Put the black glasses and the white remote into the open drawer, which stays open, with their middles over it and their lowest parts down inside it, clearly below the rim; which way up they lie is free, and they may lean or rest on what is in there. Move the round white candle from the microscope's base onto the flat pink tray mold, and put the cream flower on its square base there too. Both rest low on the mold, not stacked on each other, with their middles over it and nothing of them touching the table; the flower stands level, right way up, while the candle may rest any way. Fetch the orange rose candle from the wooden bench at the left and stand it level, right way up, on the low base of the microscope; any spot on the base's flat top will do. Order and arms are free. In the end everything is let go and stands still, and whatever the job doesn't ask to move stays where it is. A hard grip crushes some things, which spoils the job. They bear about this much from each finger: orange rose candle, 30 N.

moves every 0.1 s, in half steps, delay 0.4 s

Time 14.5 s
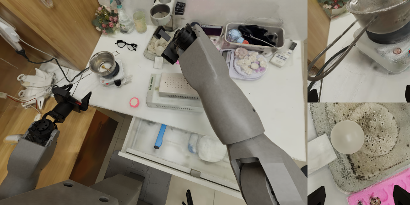C571 R502633357475583550561473575071e551595227 L399631313525536590588530464090e344634166

R486496504499496496500
R486498504
R490500503
hold
hold
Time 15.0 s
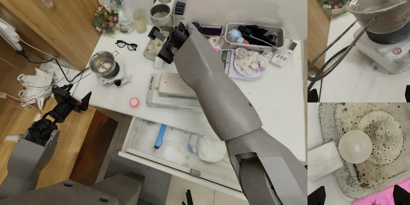C571 R498633358476584548556471578071e551593230 L399631313525536590588530464090e344634166

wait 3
R493510506502498499500
R489518513
R479530522
R472532526
R473526522
